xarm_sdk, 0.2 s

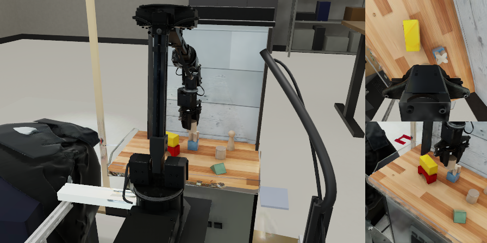R 313 -10 98, 1 1 -100, 91 -42 1, 28. Camera -488 -131 451, 90 16 -39, 18 -98 1
arm.set_servo_cartesian([312.6, -9.6, 97.7, 179.5, -0.6, 65.1])
arm.set_gripper_position(419)

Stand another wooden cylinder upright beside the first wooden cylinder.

arm.set_servo_cartesian([310.4, -53.3, 66.8, 179.4, -0.5, 75.9])
arm.set_gripper_position(0)
